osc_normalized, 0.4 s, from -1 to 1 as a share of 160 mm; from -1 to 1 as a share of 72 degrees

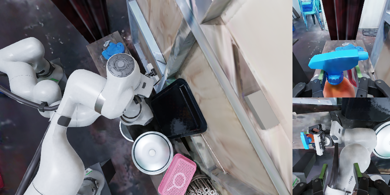R 466 -48 445, 0 -1 -100, 8 -100 1, 50. L 444 132 165, -12 96 -26, 99 12 0, 53. Camera 463 -206 1188, 7 15 -99, 91 -41 0

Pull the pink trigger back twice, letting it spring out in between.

[0.051, -0.335, 0.006, 0.000, 0.000, 0.000, -0.16, -0.006, -0.001, -0.005, 0.000, 0.001, 0.000, 0.07]
